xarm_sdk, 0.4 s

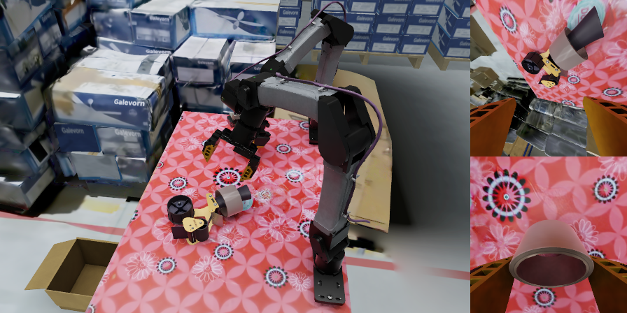R 248 -132 67, 28 18 -94, 48 -88 -3, 90. L 281 157 183, 39 27 -88, -91 22 -34, 92. Camera 156 837 788, 11 -76 -64, -99 -14 0
right.set_servo_cartesian([248.1, -132.3, 67.3, -178.5, -19.1, 28.4])
right.set_gripper_position(819)
left.set_servo_cartesian([281.0, 156.8, 182.8, -158.6, 19.4, -95.9])
left.set_gripper_position(844)

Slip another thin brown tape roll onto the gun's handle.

right.set_servo_cartesian([239.0, -60.8, 83.4, -175.9, -43.1, 27.5])
right.set_gripper_position(725)
left.set_servo_cartesian([273.9, 178.5, 228.0, -155.4, 7.0, -77.6])
left.set_gripper_position(850)
